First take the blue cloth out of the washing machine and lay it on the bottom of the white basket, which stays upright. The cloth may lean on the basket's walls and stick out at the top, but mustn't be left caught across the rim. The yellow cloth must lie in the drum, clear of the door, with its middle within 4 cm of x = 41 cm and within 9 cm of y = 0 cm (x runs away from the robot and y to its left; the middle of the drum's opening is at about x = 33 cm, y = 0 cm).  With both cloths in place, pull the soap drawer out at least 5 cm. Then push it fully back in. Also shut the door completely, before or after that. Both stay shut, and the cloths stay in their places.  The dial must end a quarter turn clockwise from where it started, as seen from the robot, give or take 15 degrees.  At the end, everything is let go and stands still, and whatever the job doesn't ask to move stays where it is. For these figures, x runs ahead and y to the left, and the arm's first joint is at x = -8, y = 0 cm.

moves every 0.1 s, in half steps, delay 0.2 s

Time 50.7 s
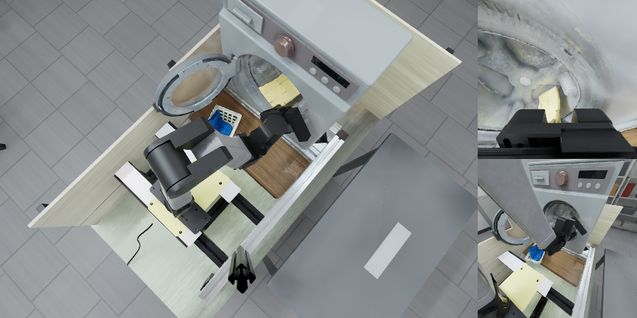C577 R535697338554536576549560437010

R502504502
hold
hold
hold
hold
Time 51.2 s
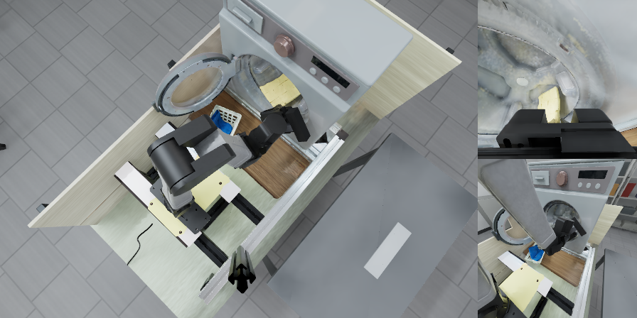C577 R535698339556536575548560436010

hold
hold
R500502500500498500516
R500502500500500500516
R500502500500500500516
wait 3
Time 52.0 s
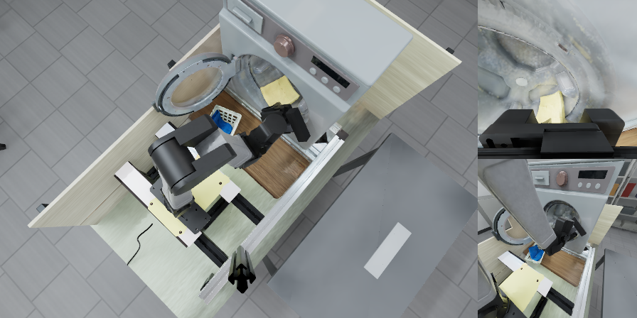C577 R535698339556536575548560436027

R486492483
R473484463
R456478451491496496500
R442472445484492491500
R441478456470484486500
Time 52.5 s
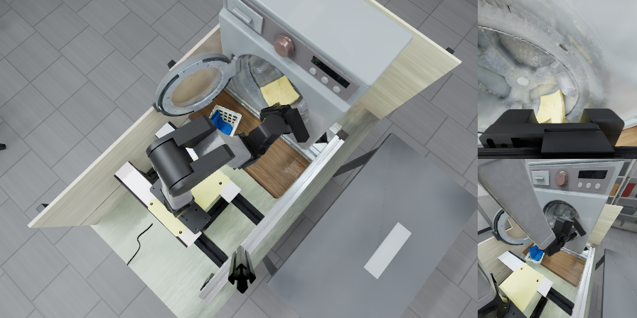C577 R533696336557535574548560435027

R439498465456480487500
R437520467446480490500
R434530470440478489500
R441524468440480487500
R454514467443482484500
